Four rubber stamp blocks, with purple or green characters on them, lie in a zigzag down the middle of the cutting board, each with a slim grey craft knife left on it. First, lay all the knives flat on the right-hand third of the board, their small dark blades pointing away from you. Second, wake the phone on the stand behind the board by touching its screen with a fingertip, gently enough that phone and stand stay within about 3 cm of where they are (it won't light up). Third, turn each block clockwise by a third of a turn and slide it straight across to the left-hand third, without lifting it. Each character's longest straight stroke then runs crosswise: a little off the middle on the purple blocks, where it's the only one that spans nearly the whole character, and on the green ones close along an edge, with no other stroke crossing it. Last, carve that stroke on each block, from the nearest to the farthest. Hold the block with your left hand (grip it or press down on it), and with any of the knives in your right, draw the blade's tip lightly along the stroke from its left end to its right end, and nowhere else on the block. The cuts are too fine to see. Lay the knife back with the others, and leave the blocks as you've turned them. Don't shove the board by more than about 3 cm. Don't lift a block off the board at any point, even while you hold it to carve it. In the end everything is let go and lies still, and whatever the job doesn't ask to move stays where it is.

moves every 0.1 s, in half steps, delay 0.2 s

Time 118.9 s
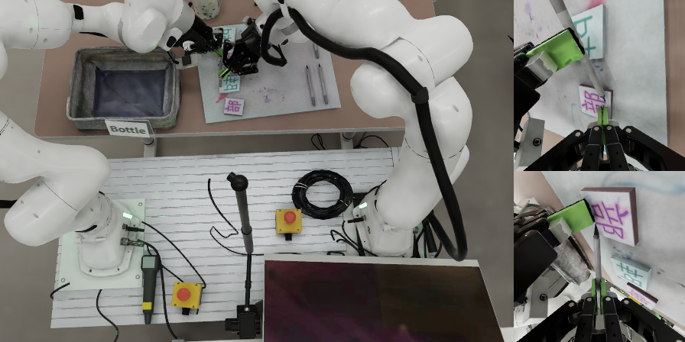C573 R476775407428556460568568472008e571667350 L477785432551586501414551498000e365679361

L497506501
R504504502 L497506501
R506504501 L497506501
R511504501 L497506501
R516504499 L497506501
R521504499 L497506501
R525504499 L497506501
R526504497 L497506501
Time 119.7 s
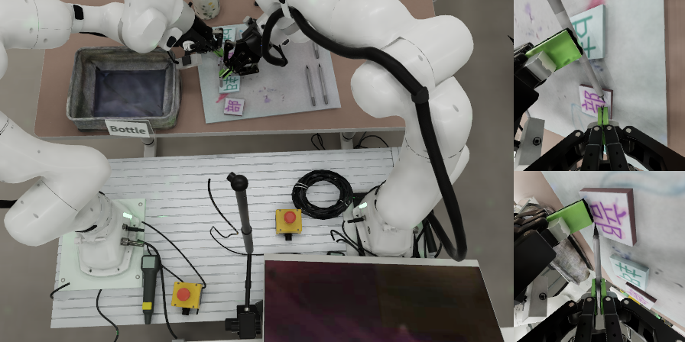C573 R477775407427556460568568472008e571667350 L477785432551586501414551498000e365679361

R526506497 L497506501
R526506497 L497506501
R523506498 L497506501
R519504498 L497506501
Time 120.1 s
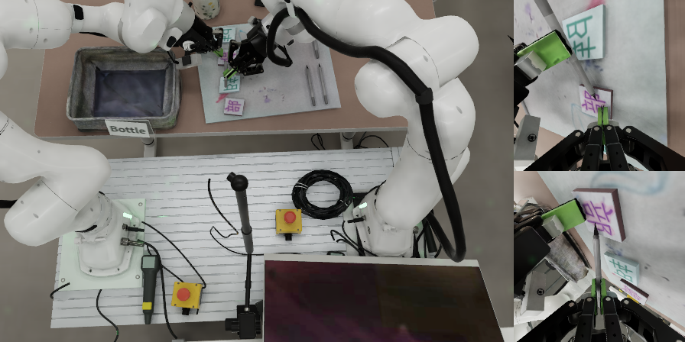C573 R480775407427556460568568472008e572667349 L477785432551586501414551498000e365679361

R519504498 L497506501
R521504497 L497506501
R521504497 L497506501
R520506496 L497506501
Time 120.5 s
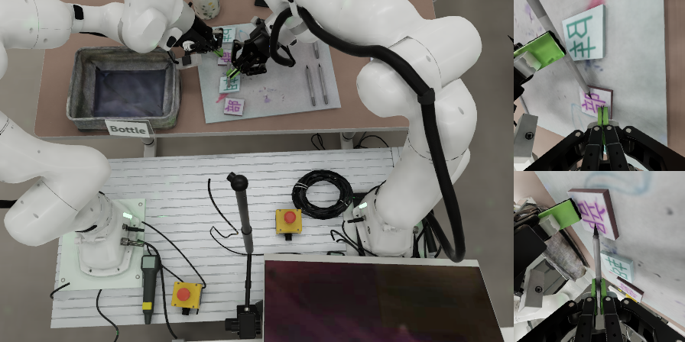C573 R483775407427556460568568472008e573666349 L477785432551586501414551498000e365679361

R514506498 L497506501
R510504498 L497506501
R510504498 L497506501
R510504498 L497506501
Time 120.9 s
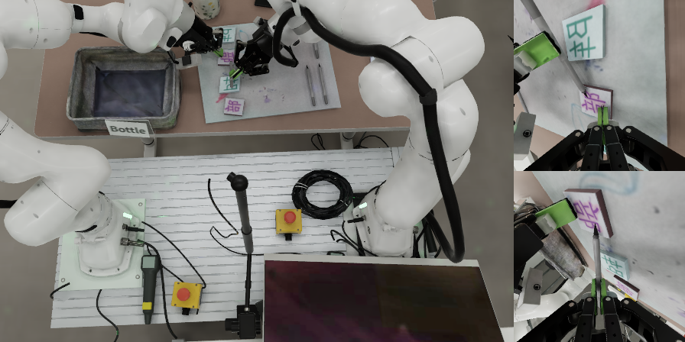C573 R484776407427556460568568472008e574666349 L477784432551586501414551498000e365679361

R510504498 L497506501
R510504498 L497506501
R510504498 L497506501
R510504498 L497506501
R512504499 L497506501
R514504498 L497506501
R514504498 L497506501
R512504499 L497506501
R510504498 L497506501
R508504497 L497506501
R508504497 L497506501
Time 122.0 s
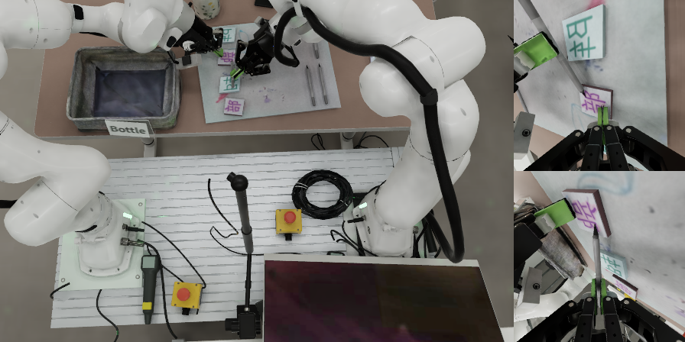C573 R485776407427556460568568472008e574666349 L477785432551586501414551498000e365679361

R507504499 L497506501
R505504498 L497506501
R505504498 L497506501
R501498498 L497506501
R496492500 L497506501
R496488504 L497500501
R496486507 L497492501
R497486528500492500493 L495484515502496496500
R500484545500484500493 L490474529500494491500
R499488564498480499493 L488482547501492485500
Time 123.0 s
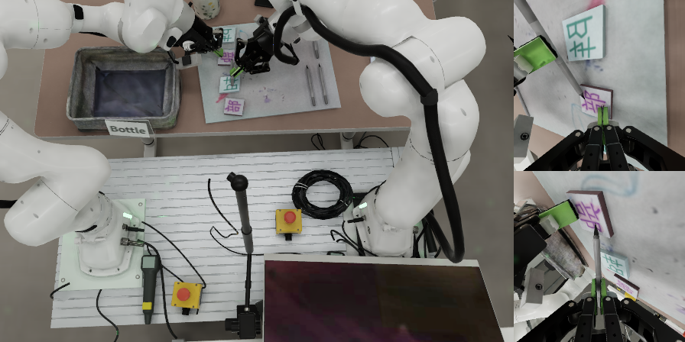C573 R485774409428557459569567473008e574666350 L477784433551586501414551498000e365679361

R499494566498480499493 L490494553500490482500
R496494563498480499493 L494508539502492487500e470542525
R497492556497482501493 L500510518503498495500e480528517
R498490541497486501493 L502504510
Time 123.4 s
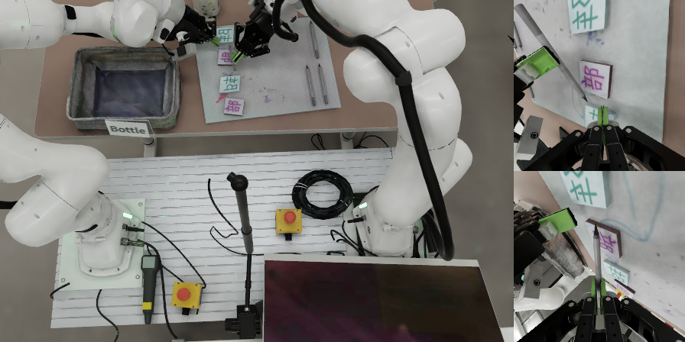C573 R485773422435557449572567483008e569674361 L474783442560580505420560492000e360684363

R494492530498490499493 L500500509
R488492525501492498493 L501500507
R487494522500492500493 L499502506
R493496514 L499502506
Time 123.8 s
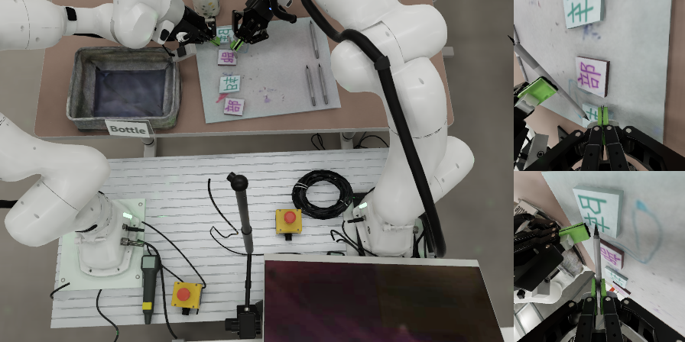C573 R485773429439556444573567488008e566681368 L474784442560580505420560492000e358687365

R492496507 L499502506
R487494505 L497502505
R480494504 L497502505e492510503
R484498505 L497504505e491510505
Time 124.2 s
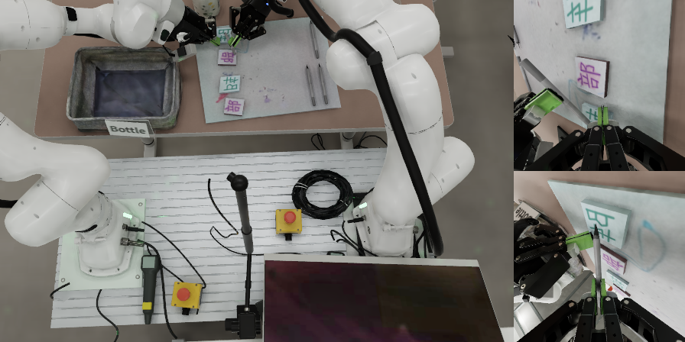C573 R483773432441556442574567489008e564685371 L474784442560580505420560492000e358687365

R484498505 L497504505
R484494505 L497502505
R487494503 L496502504
R493494501 L496502504
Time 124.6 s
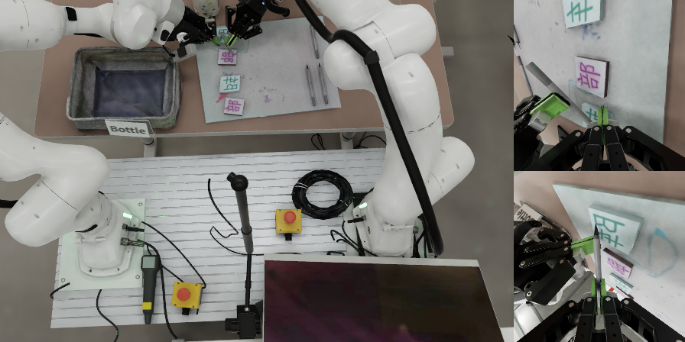C573 R480774433441556442574567490008e563686372 L474785442560580505421560492000e357688365

R496494500 L496502504
R497494501 L496502504
R497494501 L496502504
R497494501 L496502504
R497496501 L496502504
L496502504
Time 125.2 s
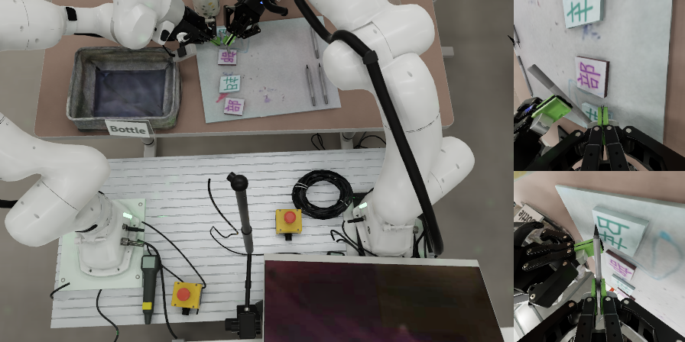C573 R479773433441556442574567490008e563687372 L474785442560580505421560492000e357688365

L496502504
L496502504
R500504500 L496502504
R499510502 L496502504
R499512502 L496502504
R498512504 L496502504
R498508504 L496502504
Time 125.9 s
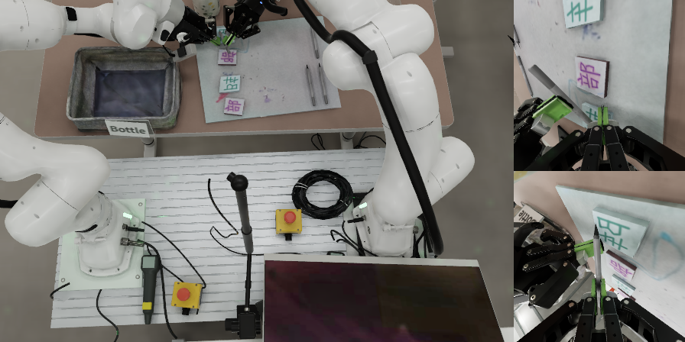C573 R479774433441556442574567489008e563687372 L474785442560580505421560492000e357688365

R499508502 L496502503
R499508502 L496502503
R499508502 L496502503
R499506502 L496502503
R499506502 L496502503
R499506502 L496504503
R499506502 L496504503
R499504502 L496502503
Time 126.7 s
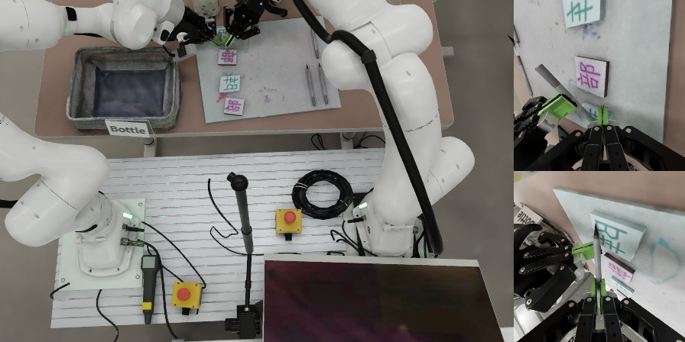C573 R479775433441556442573567490008e563688373 L474785442560580505421560492000e357688365

R499504502 L496502503
R501504503 L496502503
R505504503 L496502503
R512504504 L496502503
R516504503 L496502503
R522504504 L496504503
R528506503 L496504503
R530506502 L496504503
R529506501 L496504503
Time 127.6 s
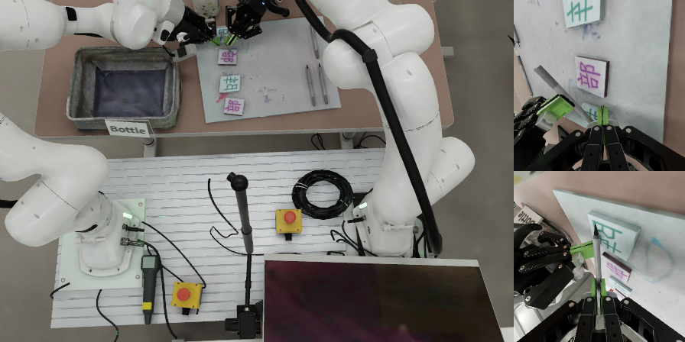C573 R481775434440555442573568490008e563688373 L474785442560580505421560492000e357688365

R527504500 L496504503
R527504500 L496504503
R523504498 L496504503
R523504498 L496504503
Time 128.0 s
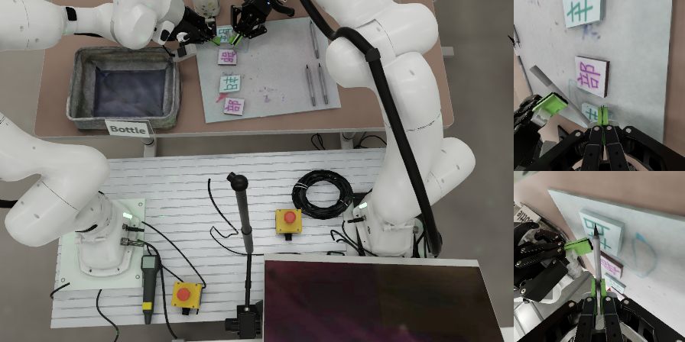C573 R484775434440555442573568489008e565687373 L474785442560580505421560492000e357688365

R521504497 L496504503
R521504499 L496504503
R519504498 L496504503
R517504497 L496504503
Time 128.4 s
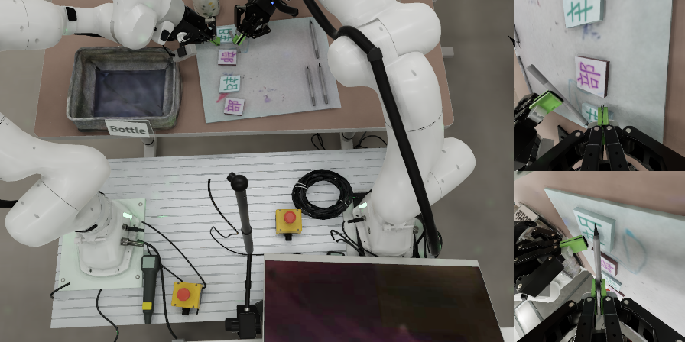C573 R487775435440555442573568489008e566686373 L474785442560580505421560492000e357688365

R514504498 L496504503
R513504497 L496504503
R511504496 L496504503
R510504498 L496504503
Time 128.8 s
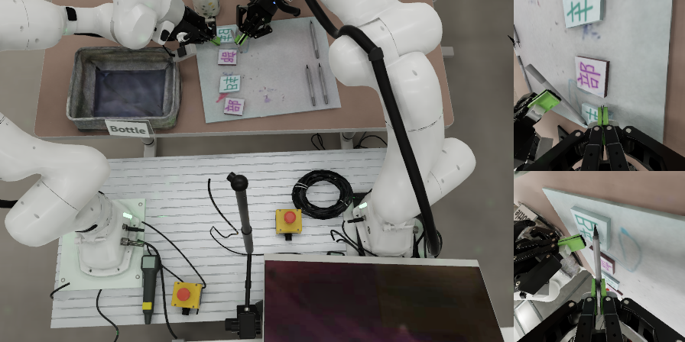C573 R488776435440556442573568489008e566686373 L474785442560580505421560492000e357688365

R510502498 L496504503
R510502498 L496504503
R510502498 L496504503
R508502497 L496504503
R508502497 L496504503
R506502496 L496504503
R501496498 L496504503
R496492500 L496504503
R502486496501498498492 L496496503
R509482495 L496488503
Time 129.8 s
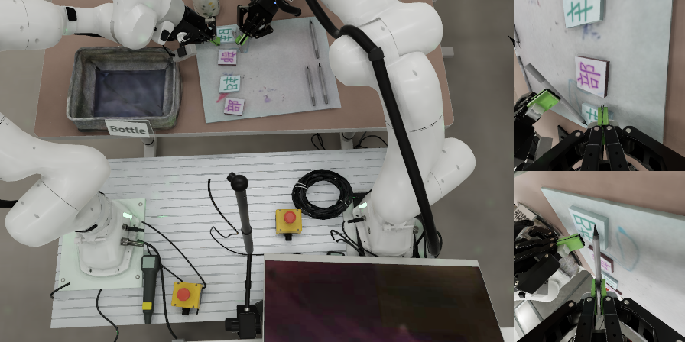C573 R488775435441556442574567489008e566685373 L474784442560580505421560492000e357688365

R539478488507496495493 L493466492500500509514
R562476484511494492493 L489446481499498515505
R547480485509496495493 L490452484499498515500
R536492491510498494493 L488454479499498515520
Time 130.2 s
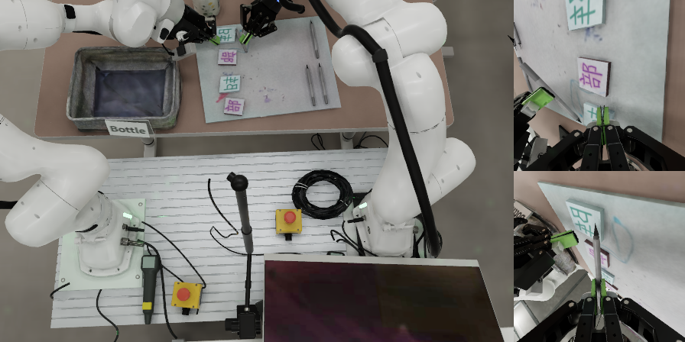C573 R494773434444560443576565493008e568683371 L474781441557582505419558492007e358686363

R540506495515496487493 L486450473497500519525
R543498494515496487493 L484440470497500523523
R541492498516498486493 L487436471497498523540
R542508505520498483493 L488436474499498520540
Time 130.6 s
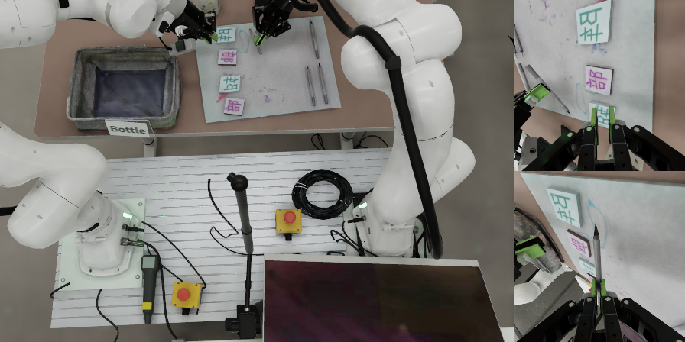C573 R504772432451570448581559502008e571676365 L471770435543590504410543492025e362675353

R532508503517498484493 L484444479500500518539
R537504502518500482493 L490456484500500513540
R551508510523502476493 L494466486499498511538
R556510508525502472493 L494478495499498506530
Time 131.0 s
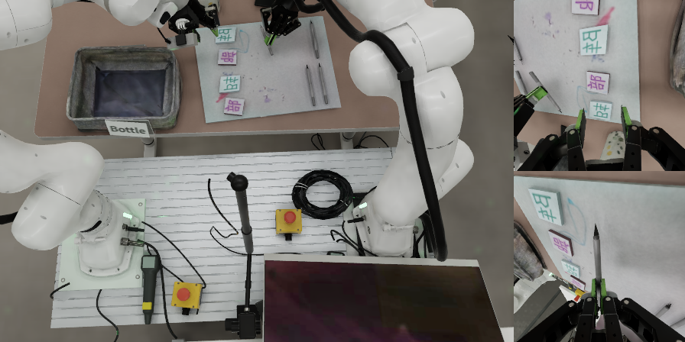C573 R511774434460580456587549509008e573671359 L470760430533595503406533492054e367668346

R552508503523502471493 L496488500501498503521e496500498
R554510509523504471493 L499496502501500498513
R556510510523504471493
R533504501512502484493 L500496504
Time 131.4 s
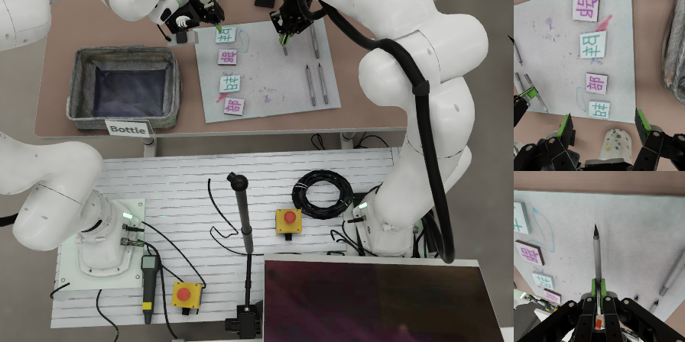C573 R523777437477593472595528515008e576667352 L469757428529596503405529491086e368667344

R526504502510504485493 L500496504
R532510507511504483493 L501498503
R531512504513504482493
R513504497506502492493
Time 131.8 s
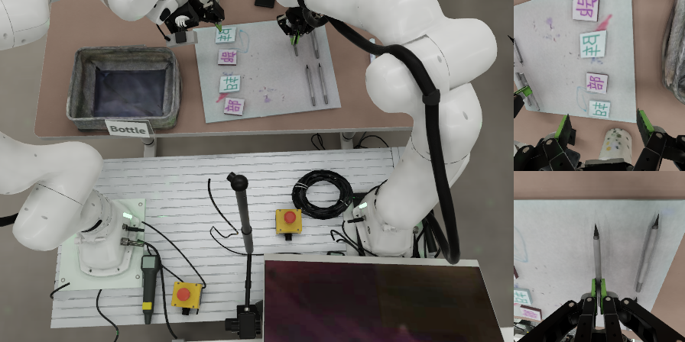C573 R531779438491598483598511515008e578665348 L469757429529596503405530491088e367668344

R511504501505502494493
R513508502505502494493
R511512501505502494493
R507510499503502495493
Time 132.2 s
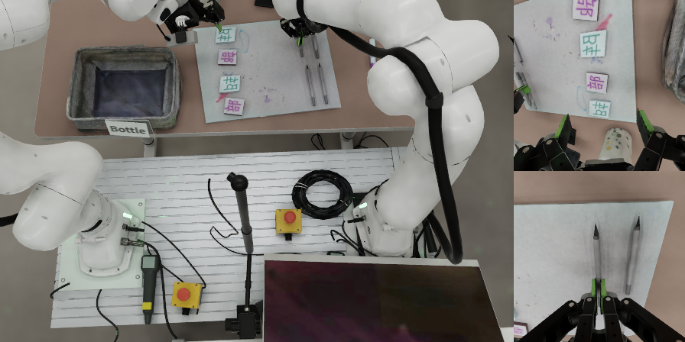C573 R535781439499599488599503514008e578664347 L469756429529596503405530491088e367668344

R506502501
R502504501
R500508500
R500510500
